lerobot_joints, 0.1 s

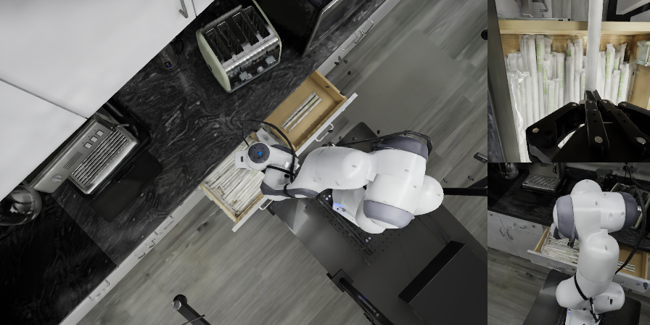R joints 17 7 10 -149 -1 154 -65, 381 201 -35, -3 0 -100, -100 -3 3, 4. Camera 342 318 1239, 7 -6 -100, -70 -72 0
{"j1.pos": 17.0, "j2.pos": 7.2, "j3.pos": 10.3, "j4.pos": -149.3, "j5.pos": -0.6, "j6.pos": 154.4, "j7.pos": -64.8, "grip.pos": 4}

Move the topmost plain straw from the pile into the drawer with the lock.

{"j1.pos": 13.1, "j2.pos": 2.8, "j3.pos": 8.1, "j4.pos": -153.1, "j5.pos": 1.3, "j6.pos": 153.3, "j7.pos": -72.7, "grip.pos": 0}
